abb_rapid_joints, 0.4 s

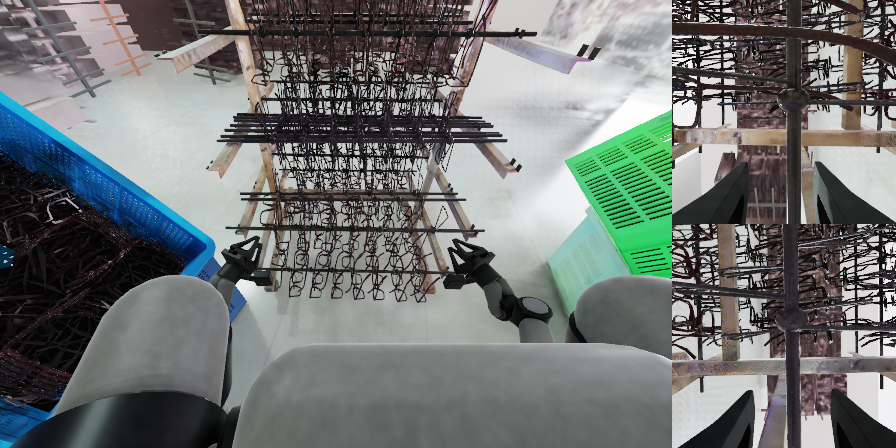R joints 21 17 27 -96 -85 -51 19, 496 -290 457, 91 41 0, 0 0 100, 36. L joints 21 16 27 -97 -84 -50 18, 502 286 465, 91 -41 1, 1 0 -100, 30. Torso joints 274. Base. Camera 66 60 992, 70 0 -72, 0 -100 0
T_ROB_R: MoveAbsJ [20.7,16.8,27.3,-95.5,-84.8,-51.2,18.9], vmax, fine, tool0;
T_ROB_R: g_MoveTo 36.1;
T_ROB_L: MoveAbsJ [20.8,16.2,26.8,-97.0,-84.2,-50.2,18.0], vmax, fine, tool0;
T_ROB_L: g_MoveTo 30.4;
Set_torso [274.2];
Set_base [0.0,0.0,0.0];

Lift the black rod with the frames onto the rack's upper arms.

T_ROB_R: MoveAbsJ [18.0,16.8,26.1,-92.6,-85.3,-50.5,18.9], vmax, fine, tool0;
T_ROB_R: g_MoveTo 36.2;
T_ROB_L: MoveAbsJ [17.9,16.2,25.6,-93.6,-84.9,-49.4,18.0], vmax, fine, tool0;
T_ROB_L: g_MoveTo 31.6;
Set_torso [272.4];
Set_base [0.0,0.1,0.0];
